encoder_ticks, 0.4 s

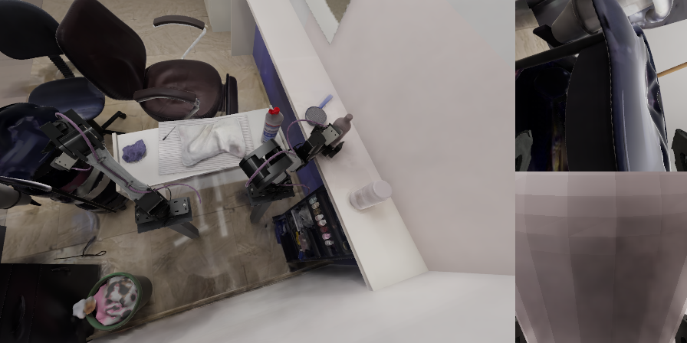R joints -69 57 5 48 -1 0, 116 -523 196, 37 -93 -8, -93 -37 0, 90. L joints 35 131 65 28 -53 -102, 321 618 42, -7 93 -37, 30 37 88, 90. Camera -249 3 899, 35 -21 -91, -26 -96 12
1264,2697,2102,2590,2042,2049,90,2448,3541,2785,2372,1444,882,90

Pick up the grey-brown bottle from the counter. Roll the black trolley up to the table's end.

1264,2699,2103,2590,2042,2046,90,2444,3609,2810,2436,1406,800,90
